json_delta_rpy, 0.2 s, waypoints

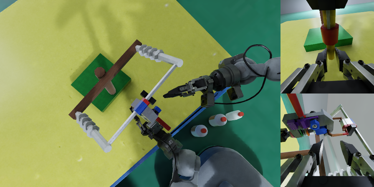R 495 -55 327, 40 88 26, -11 -24 97, 40. L 557 46 76, 95 4 -30, 3 -100 -4, 17. Camera 463 91 957, 14 -13 -98, -67 -74 0

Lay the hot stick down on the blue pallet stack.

{"left": {"position": {"x": 1.1, "y": -1.1, "z": -2.0}, "rotation": {"roll": -0.8, "pitch": 0.1, "yaw": 5.2}, "grip": 0.00}}
